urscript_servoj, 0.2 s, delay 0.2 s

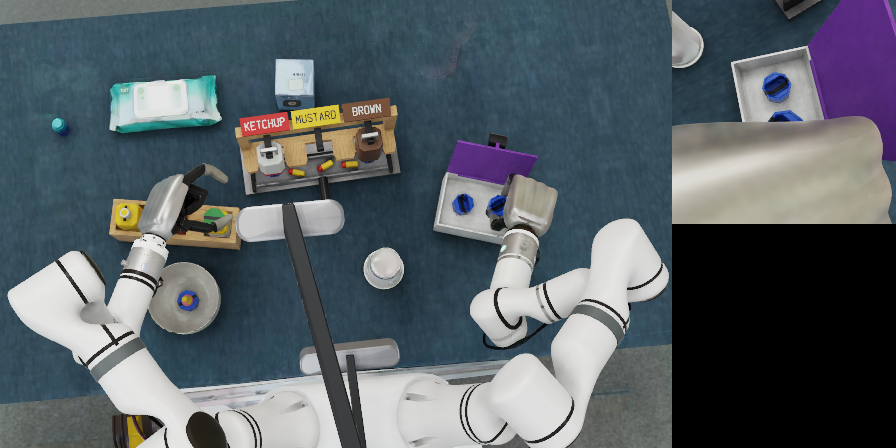R joints 42 -83 10 -125 -6 104 -40, 337 -300 105, 26 43 -86, 86 -52 0, 36, tips -18 94 121, -34 129 145, -32 81 87, -42 81 67, -56 83 54. L joints -66 -73 39 -111 54 93 -42, 378 177 218, 4 -93 -35, 100 3 4, 54, tips -2 88 128, 12 138 147, 18 80 84, 35 78 77, 50 82 63. Camera 63 27 1569, 18 -2 -98, -11 -99 0
servoj([0.7316, -1.4542, 0.1692, -2.1860, -0.1055, 1.8190, -0.6896]) # right
rq_move(166) # right
set_thumb([-0.018, 0.094, 0.121]) # right
set_index([-0.034, 0.129, 0.145]) # right
set_middle([-0.032, 0.081, 0.087]) # right
set_ring([-0.042, 0.081, 0.067]) # right
set_little([-0.056, 0.083, 0.054]) # right
servoj([-1.1441, -1.2735, 0.6729, -1.9402, 0.9365, 1.6286, -0.7330]) # left
rq_move(122) # left
set_thumb([-0.002, 0.088, 0.128]) # left
set_index([0.012, 0.138, 0.147]) # left
set_middle([0.018, 0.080, 0.084]) # left
set_ring([0.035, 0.078, 0.077]) # left
set_little([0.050, 0.082, 0.063]) # left

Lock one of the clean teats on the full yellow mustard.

servoj([0.6918, -1.1736, 0.3286, -2.2474, 0.0735, 1.3755, -0.6195]) # right
rq_move(255) # right
servoj([-1.0566, -1.3580, 0.5391, -1.9277, 0.9301, 1.6975, -0.8734]) # left
rq_move(106) # left
set_thumb([-0.003, 0.089, 0.127]) # left
